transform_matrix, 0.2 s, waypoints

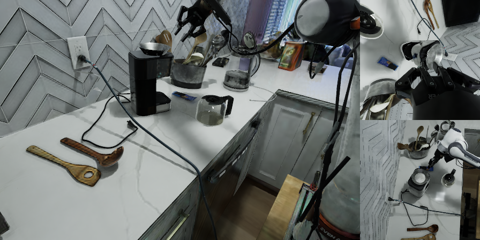R 693 -150 325, 39 50 -77, 47 61 64, 35. Camera 139 532 468, 52 -67 -53, -77 -64 6
matrix: -0.795 0.465 0.389 0.693 0.606 0.615 0.504 -0.150 -0.004 0.637 -0.771 0.325; gripper: 0.035

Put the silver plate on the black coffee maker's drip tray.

matrix: -0.791 0.470 0.391 0.703 0.611 0.608 0.507 -0.135 0.001 0.640 -0.768 0.304; gripper: 0.036
